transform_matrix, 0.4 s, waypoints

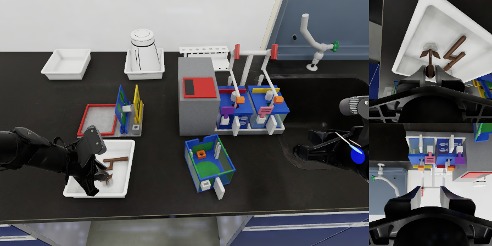R 253 -288 276, 84 4 -55, -5 100 0, 30. L 293 202 65, 23 -45 -86, 87 49 -2, 18. Camera 2 -3 604, 66 -3 -75, -2 -100 3
right matrix: -0.547 -0.049 0.836 0.253 -0.031 0.999 0.039 -0.288 -0.836 -0.005 -0.548 0.276; gripper: 0.030
left matrix: -0.430 0.872 0.234 0.293 0.747 0.489 -0.450 0.202 -0.507 -0.018 -0.862 0.065; gripper: 0.018

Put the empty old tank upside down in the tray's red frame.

right matrix: -0.549 -0.191 0.814 0.248 -0.034 0.978 0.206 -0.240 -0.835 0.086 -0.543 0.215
left matrix: -0.434 0.869 0.237 0.292 0.745 0.495 -0.448 0.206 -0.507 -0.018 -0.862 0.073; gripper: 0.031
